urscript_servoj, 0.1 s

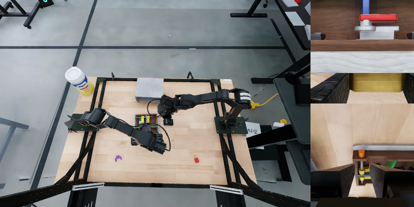R joints -8 106 69 -23 -4 -10, 49 -25 74, -2 49 -87, -100 -5 -1, 24. L joints -20 129 102 -69 -14 -115, -109 67 46, 24 1 -97, 5 -100 0, 42. Camera -243 14 920, 40 1 -92, 2 -100 0
servoj([-0.1329, 1.8554, 1.1980, -0.4053, -0.0730, -0.1804]) # right
rq_move(180) # right
servoj([-0.3407, 2.2460, 1.7719, -1.1957, -0.2387, -2.0022]) # left
rq_move(121) # left

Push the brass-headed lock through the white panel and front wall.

rq_move(179) # right
servoj([-0.3406, 2.2441, 1.7684, -1.1916, -0.2387, -2.0019]) # left
rq_move(255) # left
